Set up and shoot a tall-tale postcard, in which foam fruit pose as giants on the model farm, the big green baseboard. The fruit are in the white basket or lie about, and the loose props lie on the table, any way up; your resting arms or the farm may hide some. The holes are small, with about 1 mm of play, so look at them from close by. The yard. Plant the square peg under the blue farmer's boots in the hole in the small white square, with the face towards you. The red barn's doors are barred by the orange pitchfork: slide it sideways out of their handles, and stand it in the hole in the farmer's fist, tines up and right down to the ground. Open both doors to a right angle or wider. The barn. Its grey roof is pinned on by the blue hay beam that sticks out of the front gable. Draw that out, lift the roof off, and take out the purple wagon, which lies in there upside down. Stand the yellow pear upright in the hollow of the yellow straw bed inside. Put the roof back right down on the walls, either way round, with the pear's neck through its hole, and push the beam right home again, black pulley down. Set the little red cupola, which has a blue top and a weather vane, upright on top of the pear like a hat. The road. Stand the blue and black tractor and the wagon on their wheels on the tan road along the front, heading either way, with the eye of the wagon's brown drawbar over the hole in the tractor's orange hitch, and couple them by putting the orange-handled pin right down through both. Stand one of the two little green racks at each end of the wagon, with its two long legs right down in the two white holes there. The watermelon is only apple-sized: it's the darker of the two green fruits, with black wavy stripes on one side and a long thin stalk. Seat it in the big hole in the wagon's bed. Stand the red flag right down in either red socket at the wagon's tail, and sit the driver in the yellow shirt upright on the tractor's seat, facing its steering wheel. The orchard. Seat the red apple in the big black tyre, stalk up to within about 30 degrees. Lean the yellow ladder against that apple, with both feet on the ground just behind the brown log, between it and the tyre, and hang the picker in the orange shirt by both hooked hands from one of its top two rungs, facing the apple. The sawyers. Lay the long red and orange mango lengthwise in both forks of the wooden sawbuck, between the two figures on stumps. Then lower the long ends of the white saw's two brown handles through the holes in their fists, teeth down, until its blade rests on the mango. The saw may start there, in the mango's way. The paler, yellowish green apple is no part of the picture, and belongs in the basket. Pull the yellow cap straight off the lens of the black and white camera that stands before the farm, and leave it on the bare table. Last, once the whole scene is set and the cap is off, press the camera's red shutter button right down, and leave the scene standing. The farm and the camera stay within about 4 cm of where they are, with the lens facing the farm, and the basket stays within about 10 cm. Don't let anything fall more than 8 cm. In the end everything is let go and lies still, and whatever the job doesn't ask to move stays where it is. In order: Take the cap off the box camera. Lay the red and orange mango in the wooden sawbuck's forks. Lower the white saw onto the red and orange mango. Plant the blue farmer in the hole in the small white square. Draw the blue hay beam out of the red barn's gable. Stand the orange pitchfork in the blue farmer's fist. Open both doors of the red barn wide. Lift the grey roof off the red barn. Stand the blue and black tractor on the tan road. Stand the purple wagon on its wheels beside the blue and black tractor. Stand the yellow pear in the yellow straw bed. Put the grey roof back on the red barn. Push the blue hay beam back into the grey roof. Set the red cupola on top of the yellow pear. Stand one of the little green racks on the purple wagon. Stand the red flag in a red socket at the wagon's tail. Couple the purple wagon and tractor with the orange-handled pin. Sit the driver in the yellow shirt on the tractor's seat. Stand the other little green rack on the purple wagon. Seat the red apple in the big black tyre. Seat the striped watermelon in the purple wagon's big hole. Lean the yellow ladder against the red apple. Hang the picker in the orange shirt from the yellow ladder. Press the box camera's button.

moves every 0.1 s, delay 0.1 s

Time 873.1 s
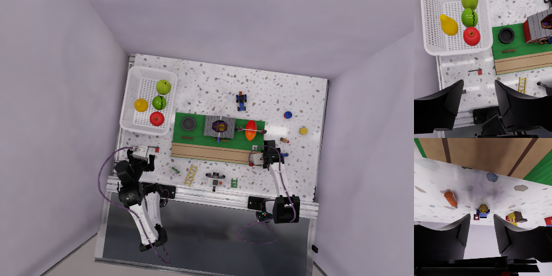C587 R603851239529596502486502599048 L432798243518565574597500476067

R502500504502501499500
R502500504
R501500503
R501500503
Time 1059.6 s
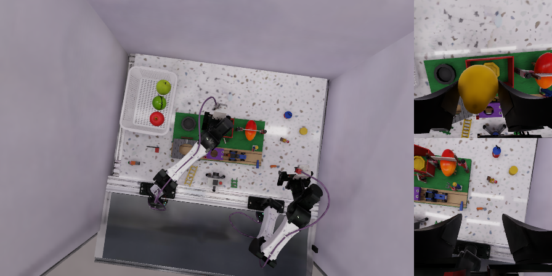C587 R600799224497567574600501503084 L513821281506580559598506482073

L523511498505507493490
L518509501505505494490
L513507502504504495490
L511507501503504496490
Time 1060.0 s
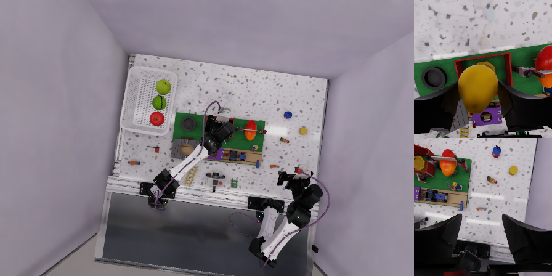C587 R600799224497567574600501503084 L516828280511579561597504477073

L510503500502504496490
L509499500502503496490
L509498499502503497490
L508498498501503497490
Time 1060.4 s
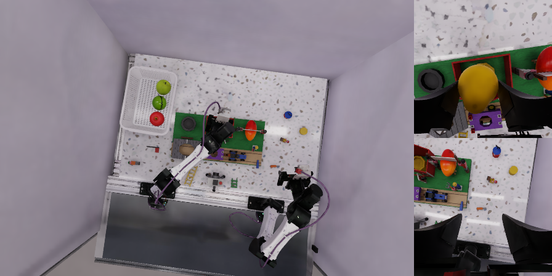C587 R600799224497567574600501503084 L517829280512578562597503477073

L507498498501503498490
L506499497501503498490
L506498497501503498490
L505498497
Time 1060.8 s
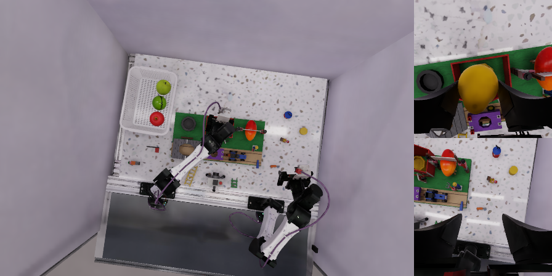C587 R600799224497567574600501503084 L518830280513577562597502476073

L504497499
L502498501
hold
hold
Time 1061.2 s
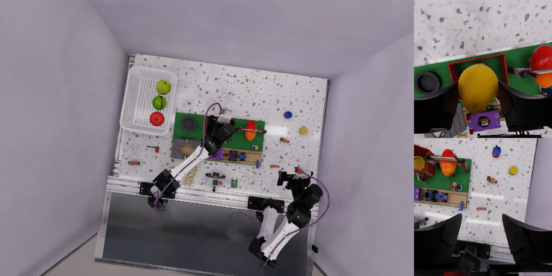C587 R600799224497567574600501503084 L519829280516577562597501474073

L498501500
hold
L498501500
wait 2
L499507500
L500514500
L500520500
L501520501
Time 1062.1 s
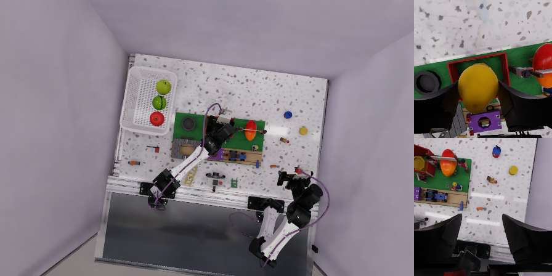C587 R600799224497567574600501503084 L519831279516577562597502474073

L503518503
L504515504
L504515504
L503516503
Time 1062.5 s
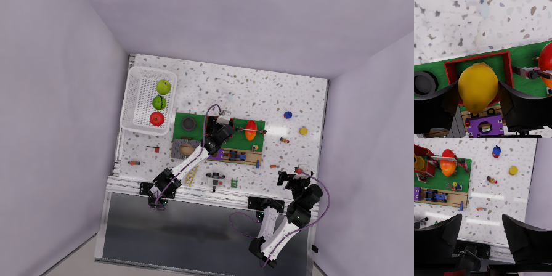C587 R600799224497567574600501503084 L518835279516577562597501474073

L502516502
L502516502
L501517502
L501518501
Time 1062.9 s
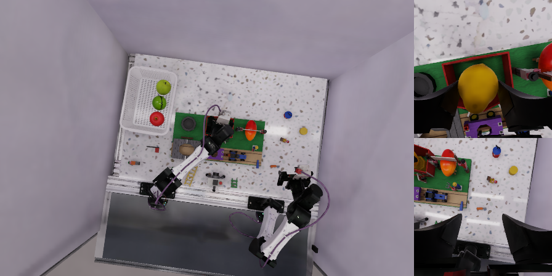C587 R600799224497567574600501503084 L519836280517576563597500474073

L500520501
L501518501
L501517501
L501516501
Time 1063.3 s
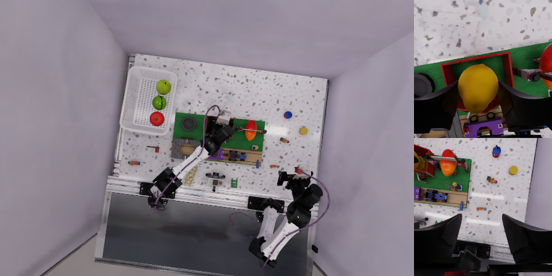C587 R600799224497567574600501503084 L519837280517575563597500474073

L500516500
L500517500
L500517500498500502490
L499516500498500502490
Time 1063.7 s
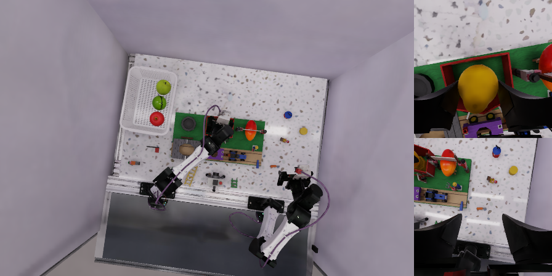C587 R600799224497567574600501503084 L519837280518575564597500474073

L499512500
L499506500
hold
hold
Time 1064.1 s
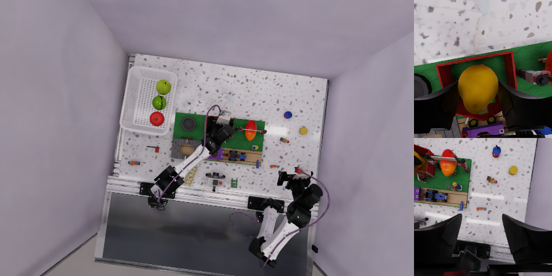C587 R600799224497567574600501503084 L519841280516576563597501474073

L500501500500500500515
L500500500500500500515
L500501500500500500513
hold
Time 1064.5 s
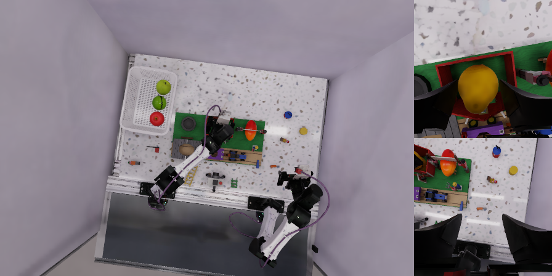C587 R600799224497567574600501503084 L519841280516576563597501474087

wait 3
L499492498
L499484496
L498476492
L496468487
L496463486
L498458486502500498500
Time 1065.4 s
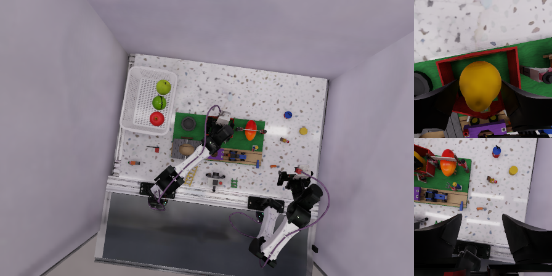C587 R600799224497567574600501503084 L517842278514578560596503473087

L499459489503499497500
L499465492503499497500
L500471495502498497500
L500475498503498497500
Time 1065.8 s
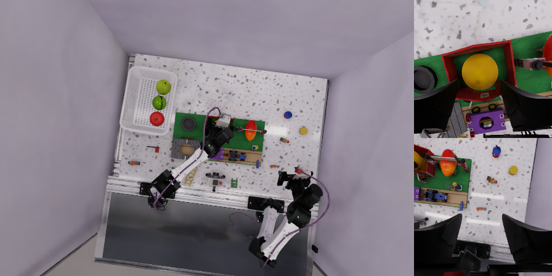C587 R600799224497567574600501503084 L517836275515578560596503472087

L501476499503498497500
L502475500503498497500
L502475500503498497500
L502475500503498497500
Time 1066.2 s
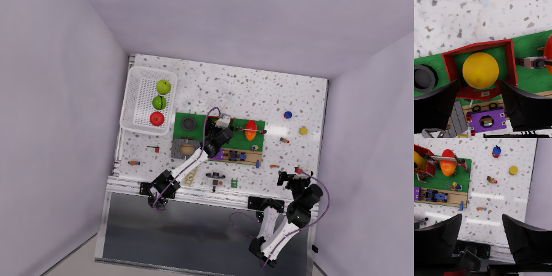C587 R600799224497567574600501503084 L516836274515579560596503472087

L503475501504498496500
L503480502504498497500
L501489502502499498500
hold
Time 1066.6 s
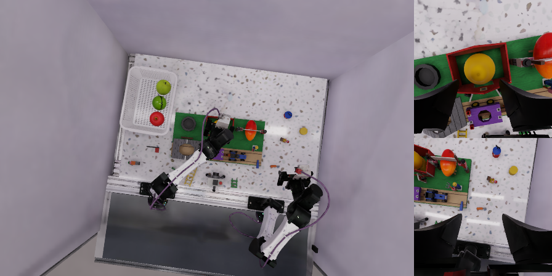C587 R600799224497567574600501503084 L517830274517576562596501473087

L498506500
L498507500
L499506500
L499506500
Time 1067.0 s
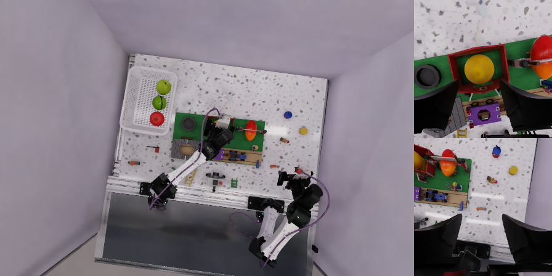C587 R600799224497567574600501503084 L517829274517576563596500473087

L499506500
L499506500
L499506500
L499506500
L499505500
L492497493499499501474
L485488486498498501474
L475481477496497501460
L468474470496497501473
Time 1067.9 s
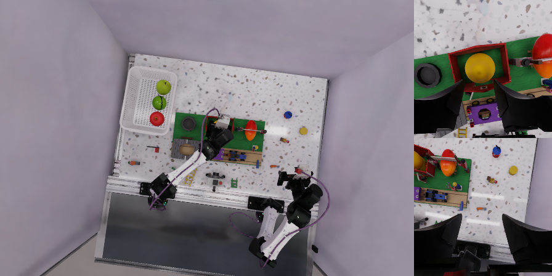C587 R600799224497567574600501503084 L516829273516577562597501474059

L464468465496496500480
L472474473498497499500
L471482471497497500500
L469490468495497502500
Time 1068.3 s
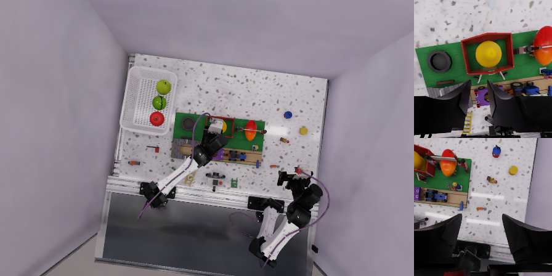C587 R600799224497567574600501503084 L508820266515578561597500477036

L463492463494497503500
L469491468495497502500
L469491467496497501500
L468495465495497501500
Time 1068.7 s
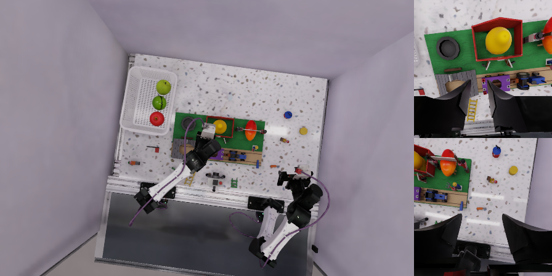C587 R600799224497567574600501503084 L500817259511580558598500480036

L463501461494497502500
L469501466495498502500
L470504467495497501500
L470509466495497501500
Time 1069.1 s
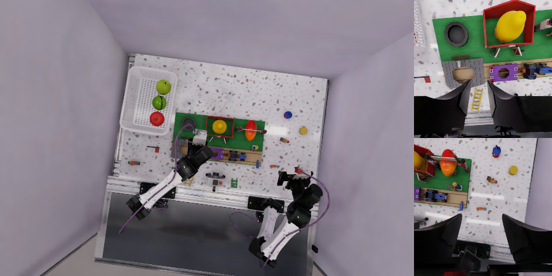C587 R600799224497567574600501503084 L490815250509582556599500484036

L465515462494497502500
L471512468495498502500
L473511470495498501500
L476513473496498501500
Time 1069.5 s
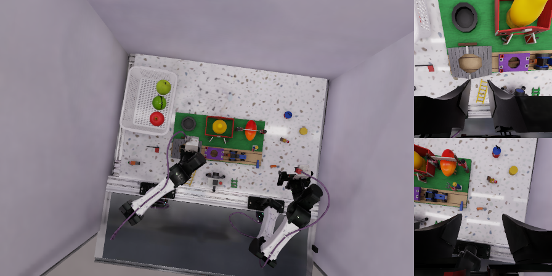C587 R600799224497567574600501503084 L482817242507584554599501487036

L475517472495498502500
L481513477495498502500
L485513483496498501500
L488515487497499501500
